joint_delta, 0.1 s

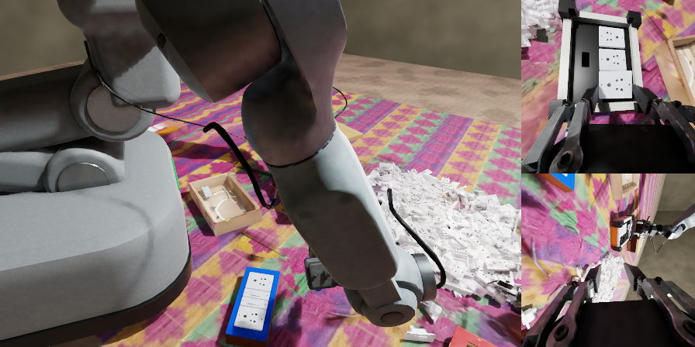R joints -31 19 -60 70 -70 20 50, 344 -326 170, 37 78 -51, 4 54 84, 43. L joints 16 -58 53 -53 -19 0 59, 423 103 69, -20 -53 -82, -98 10 17, 58. Camera -5 -793 663, 28 81 -51, 95 -32 0

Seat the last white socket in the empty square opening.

R500500500500500500500501 L498498500505500499503458
